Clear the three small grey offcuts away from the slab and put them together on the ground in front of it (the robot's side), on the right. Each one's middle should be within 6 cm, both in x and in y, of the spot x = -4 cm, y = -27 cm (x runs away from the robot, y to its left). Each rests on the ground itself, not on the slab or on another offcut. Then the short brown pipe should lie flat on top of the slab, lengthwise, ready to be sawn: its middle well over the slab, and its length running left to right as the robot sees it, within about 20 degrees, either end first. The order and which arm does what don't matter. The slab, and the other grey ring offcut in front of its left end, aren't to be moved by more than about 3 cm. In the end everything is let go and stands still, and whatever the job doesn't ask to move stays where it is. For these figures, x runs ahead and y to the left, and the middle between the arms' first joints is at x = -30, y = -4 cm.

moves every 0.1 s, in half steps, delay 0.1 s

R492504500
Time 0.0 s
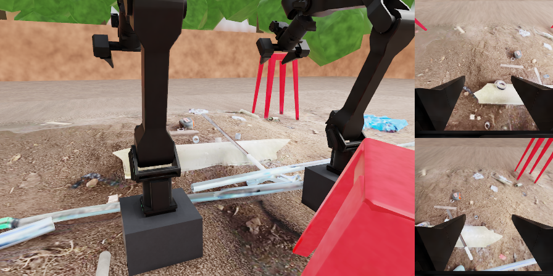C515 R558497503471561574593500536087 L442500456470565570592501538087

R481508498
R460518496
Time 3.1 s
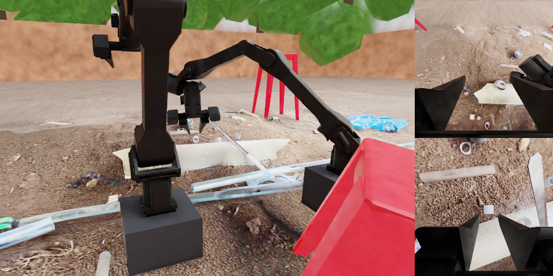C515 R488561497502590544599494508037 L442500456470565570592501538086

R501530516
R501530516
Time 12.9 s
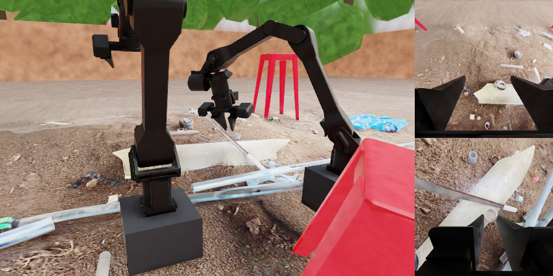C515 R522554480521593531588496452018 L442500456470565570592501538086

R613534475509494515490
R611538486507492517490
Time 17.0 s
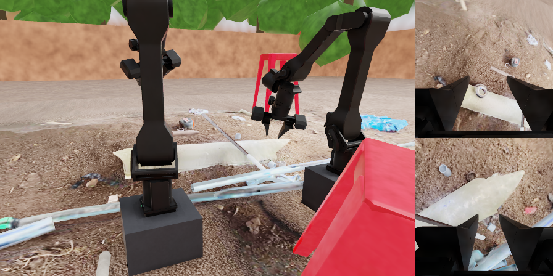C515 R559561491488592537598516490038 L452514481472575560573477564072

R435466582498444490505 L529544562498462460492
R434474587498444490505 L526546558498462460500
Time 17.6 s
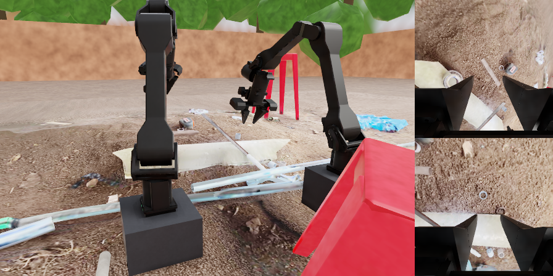C515 R540555516480595526591508541043 L459529498484586548527458586056

R474526534500490498500 L521568553498462458492
R485522519 L517574556498462460500
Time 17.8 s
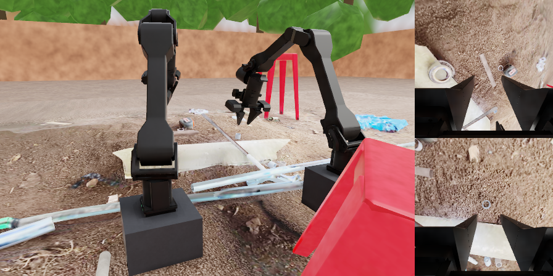C515 R536558521480595524588507547043 L461536503489589545509456589052

R493514507 L514576550497466464493
R496504503 L511572547498470468500
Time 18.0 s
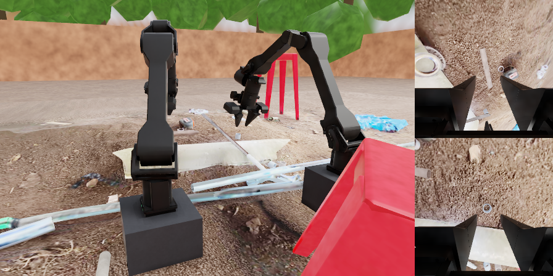C515 R535560523480595524588507548043 L463544508495590543491457590047

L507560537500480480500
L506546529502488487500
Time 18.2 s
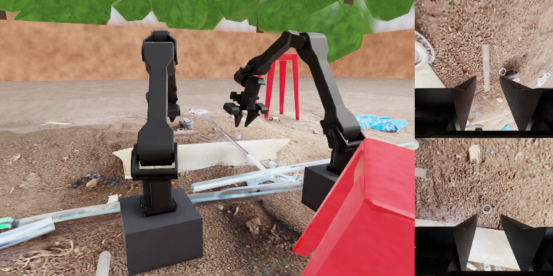C515 R535560523479595524588507548043 L464551512500591542478459589044

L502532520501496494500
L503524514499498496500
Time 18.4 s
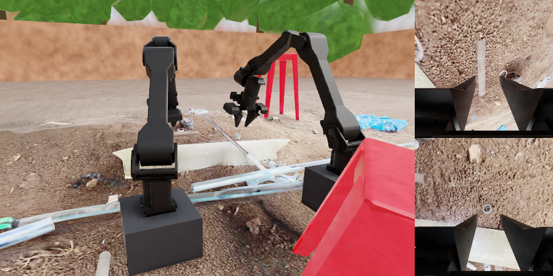C515 R535560523479595524588507548043 L464556515501591542474459588044

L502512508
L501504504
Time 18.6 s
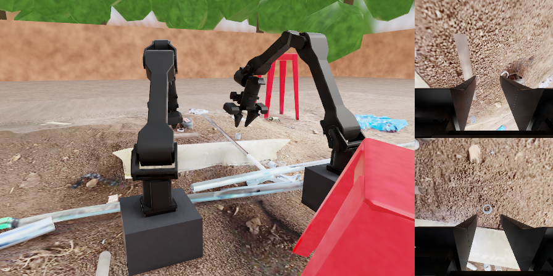C515 R535560523479595524588507548043 L465558516502591542474460588044

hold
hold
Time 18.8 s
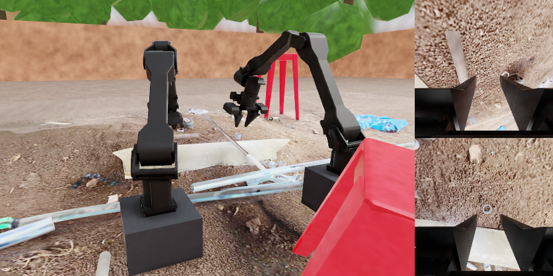C515 R535560523479595524588507548043 L464558516502591542473460588044

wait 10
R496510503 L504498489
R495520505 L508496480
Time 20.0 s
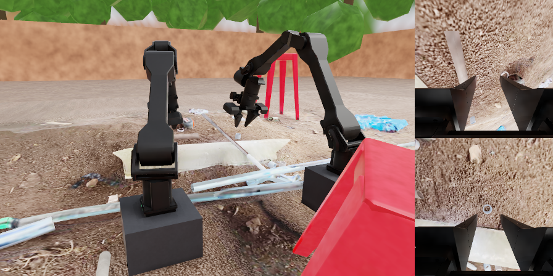C515 R535560523479595524588507548043 L465558516502591542473460588044

R493532507500500500494 L517488460490496500496
R493536507498498498494 L524482444480494502500
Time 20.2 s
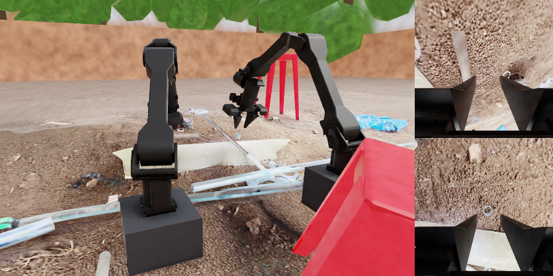C515 R534563523479595524587507548041 L466557513502591541473461588044

R493536507 L522486449478494502495
R493534507 L516496458480496502500
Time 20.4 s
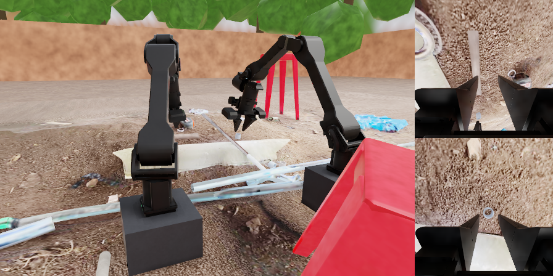C515 R533566524479595523587507548036 L468556508501594534471468590038

R493530505 L509518482482496502500
R495526505 L503540495482496504500
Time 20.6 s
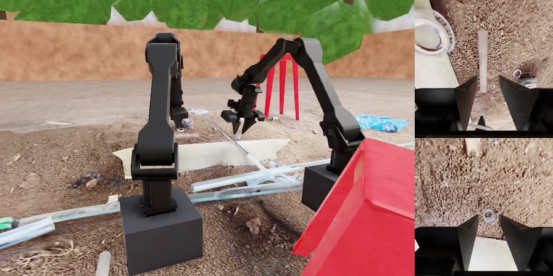C515 R532569525479595523587507548037 L469555504500596528470473592039

R498516502500500500463 L501546504488498502500
R500508502500500500463 L500540508494498501500
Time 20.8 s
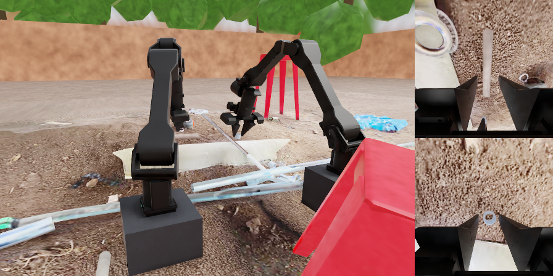C515 R532571525479595523587507548030 L470560504499597522469478593039

R500504500500500500478 L500534510498500500495
R500502498500500500483 L500532508500500500495
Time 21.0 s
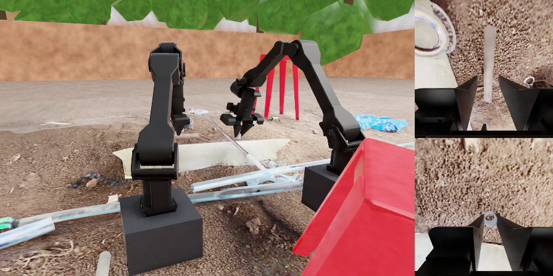C515 R532572526479595523587507548018 L470564505498598521469480593036

R502502500500500500483 L499528506
R502502500500500500483 L499526506
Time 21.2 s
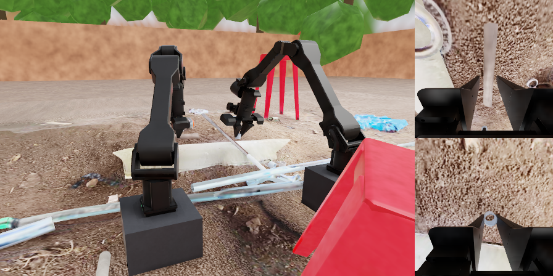C515 R532572526479595524587507549018 L470567505498598521469480593032

L499516504500500500466
L498508502500500500466
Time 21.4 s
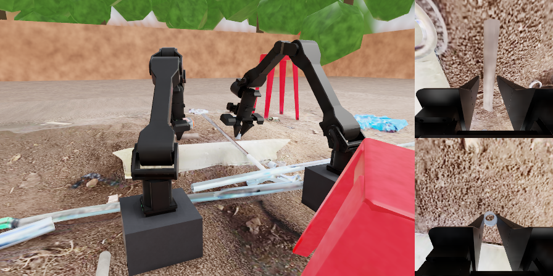C515 R532572526479595524587507549018 L470569506498598521469480593027

L498502500500500500480
L500500500500500500483
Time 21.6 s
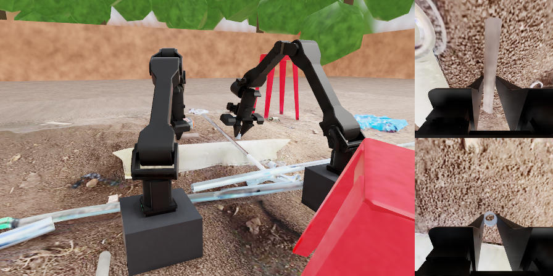C515 R532572526479595524587507549018 L470569506499598521469480593018

L500500500500500500483
L500502500500500500483
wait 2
R503492495 L501492496
R506482491 L500484492
